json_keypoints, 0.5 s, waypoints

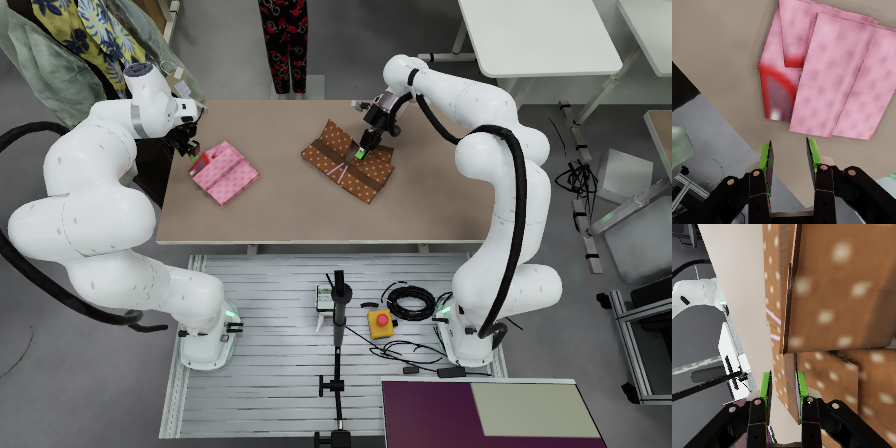R 507 -83 59, -62 53 -58, 45 -37 -82, 29. L 471 479 119, 1 0 -100, -46 -89 0, 39. Camera -258 16 1129, 43 -1 -90, -1 -100 1
{"right": {"points": [581.2, -147.5, 128.0, 496.2, -74.5, 78.6, 518.0, -92.5, 38.7]}, "left": {"points": [470.3, 479.0, 238.9, 457.4, 452.3, 118.9, 484.5, 505.0, 118.9]}}

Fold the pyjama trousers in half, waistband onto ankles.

{"right": {"points": [584.1, -151.1, 176.2, 502.9, -80.7, 115.0, 534.7, -107.3, 71.7]}, "left": {"points": [470.5, 478.9, 238.7, 457.5, 452.2, 118.7, 484.7, 505.1, 118.7]}}
